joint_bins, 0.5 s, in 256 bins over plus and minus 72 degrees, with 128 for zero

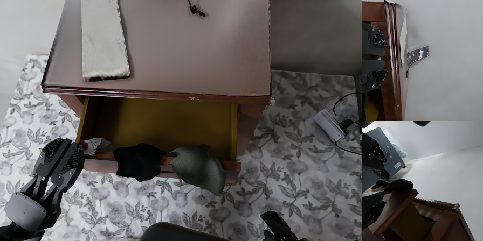R joints 54 -28 6 -117 -71 -15 75, 167 -138 343, 52 65 55, 77 -7 -64, 35. L joints 76 32 39 -150 48 -24 -18, 304 262 489, 88 -45 16, -46 -89 0, 8. Camera 149 -6 1051, 35 8 -93, 2 -100 -7

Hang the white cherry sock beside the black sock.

128 128 128 128 128 128 128 110 121 114 102 146 112 103 114 0
